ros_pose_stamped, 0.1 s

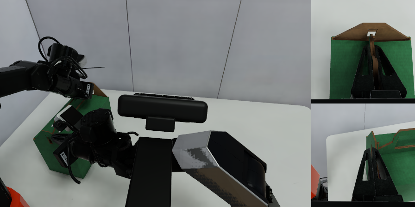R 160 253 195, 28 94 -18, 96 -29 0, 0. L 381 271 177, 71 -8 -70, -11 -99 0, 5. Camera -154 -37 593, 77 10 -63, 13 -99 0
right_pose: {position: {x: 0.1602, y: 0.2530, z: 0.1955}, orientation: {x: -0.616, y: -0.457, z: -0.514, w: 0.384}}
right_gripper: {position: 0.0000}
left_pose: {position: {x: 0.3814, y: 0.2711, z: 0.1774}, orientation: {x: 0.921, y: -0.052, z: 0.385, w: 0.020}}
left_gripper: {position: 0.0053}

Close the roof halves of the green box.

right_pose: {position: {x: 0.1634, y: 0.2652, z: 0.1949}, orientation: {x: -0.616, y: -0.458, z: -0.513, w: 0.385}}
right_gripper: {position: 0.0001}
left_pose: {position: {x: 0.3797, y: 0.2711, z: 0.1747}, orientation: {x: 0.923, y: -0.052, z: 0.381, w: 0.020}}
left_gripper: {position: 0.0000}
